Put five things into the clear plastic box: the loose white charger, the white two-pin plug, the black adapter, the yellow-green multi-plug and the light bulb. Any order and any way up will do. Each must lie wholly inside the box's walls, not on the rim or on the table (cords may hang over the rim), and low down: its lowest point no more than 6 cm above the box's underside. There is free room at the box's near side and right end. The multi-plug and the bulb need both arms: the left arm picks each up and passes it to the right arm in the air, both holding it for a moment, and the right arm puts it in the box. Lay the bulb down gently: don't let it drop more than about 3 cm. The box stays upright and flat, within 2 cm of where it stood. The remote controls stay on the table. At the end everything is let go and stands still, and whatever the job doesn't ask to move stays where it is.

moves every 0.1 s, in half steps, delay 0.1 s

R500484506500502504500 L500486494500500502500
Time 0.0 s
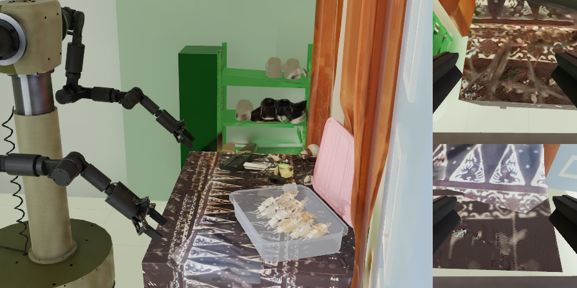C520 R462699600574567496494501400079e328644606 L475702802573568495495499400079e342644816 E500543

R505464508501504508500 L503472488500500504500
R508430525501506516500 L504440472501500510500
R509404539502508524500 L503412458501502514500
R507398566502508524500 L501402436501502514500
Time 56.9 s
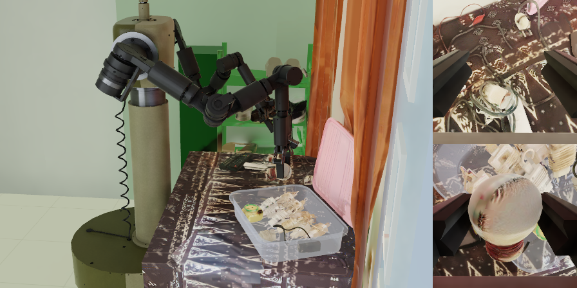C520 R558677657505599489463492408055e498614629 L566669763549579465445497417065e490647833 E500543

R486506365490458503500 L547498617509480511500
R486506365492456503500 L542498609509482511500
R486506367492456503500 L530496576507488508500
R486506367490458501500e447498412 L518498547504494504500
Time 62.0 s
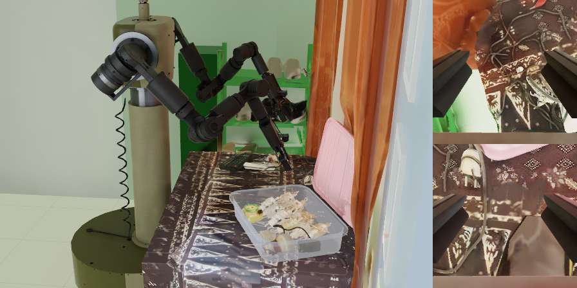C520 R572688710549587508496511401068e487633651 L578668791546586479458501409065e498641841 E500543

R576516572506506477500
R552512550505504484500
R531506534503502492500
R515502515
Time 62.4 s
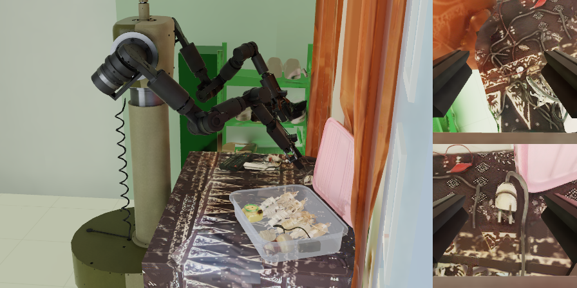C520 R585692723561579509495515401068e486631662 L578668791546586479458501409065e498641841 E500543

R502500504
hold
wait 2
R504512502500500500510
R510524501500502500510
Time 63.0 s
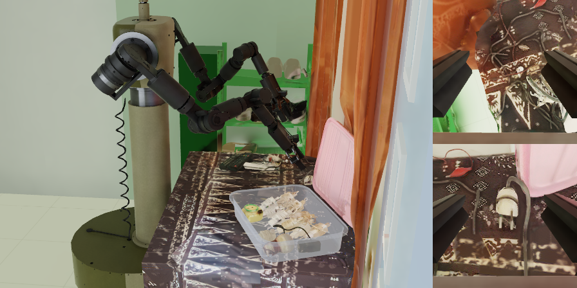C520 R586692724561578508494515401068e486631664 L578668791546586479458501409065e498641841 E500543

R512536501500504500508
R514542503
R514540503
R512538503500502500500
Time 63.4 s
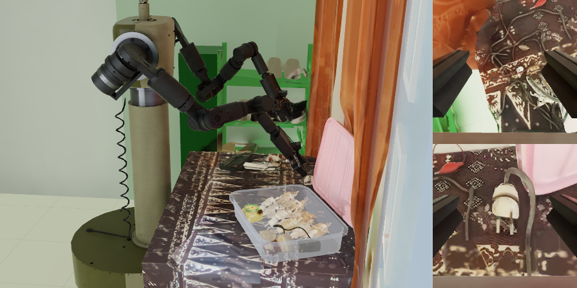C520 R589700724561579507492515402075e486629668 L578668791546586479458501409065e498641841 E500543

R510534503
R508532503
R508528505
R506524504
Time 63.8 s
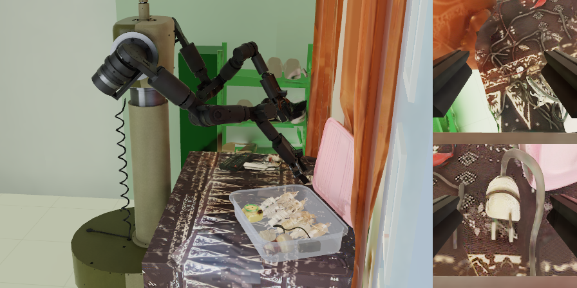C520 R591708724561579507491515402075e487626671 L578668791546586479458501409065e498641841 E500543

R502512502
hold
Re506492502
Re506490502
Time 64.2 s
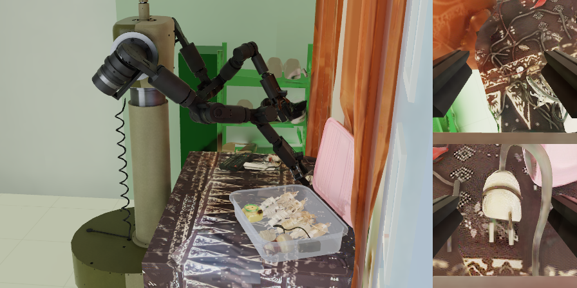C520 R592710725562579507491515402075e487624673 L578668791546586479458501409065e498641841 E500543

hold
hold
hold
hold
hold
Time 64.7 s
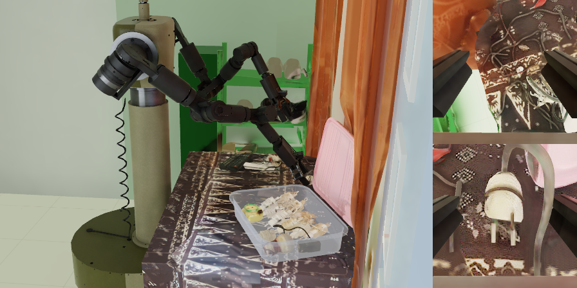C520 R592710725562578507491515402075e488624673 L578668791546586479458501409065e498641841 E500543

hold
hold
R500500500500500500493
R500500500500500500493
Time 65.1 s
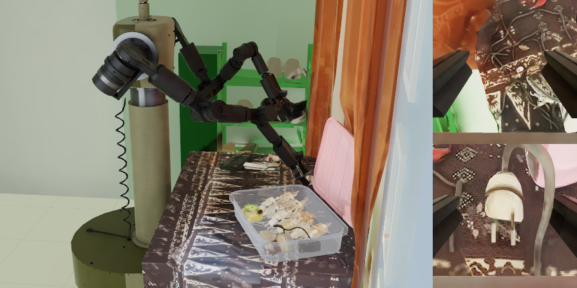C520 R592710725562578507491515402075e488624673 L578668791546586479458501409065e498641841 E500543

R500500500500500500487
R500500500500500500487
R500502500500500500487
R502500500500500500487
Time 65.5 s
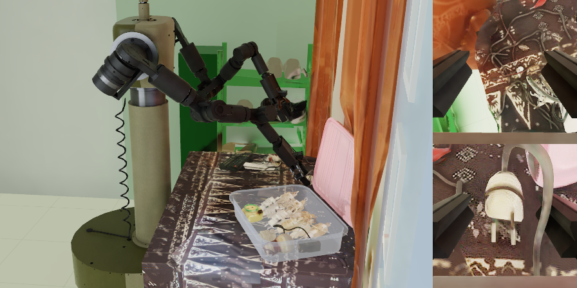C520 R592710725562578507491515402059e488623673 L578668791546586479458501409065e498641841 E500543

R502500500500500500487
R500500500500500500487
R500500500500500500487
R500502500500500500487
